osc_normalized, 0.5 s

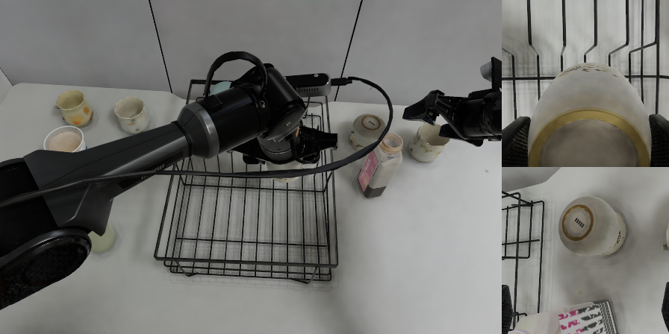R 458 -317 168, 50 43 -75, 1 -87 -49, 85. L 361 -58 175, 33 -13 -94, 0 -99 14, 62. Camera 2 -28 686, 55 4 -84, 7 -100 0

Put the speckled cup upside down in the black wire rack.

[-0.050, -0.244, -0.158, -0.473, -0.153, 0.148, -0.73, 0.000, 0.001, 0.004, -0.007, -0.001, -0.011, 0.00]
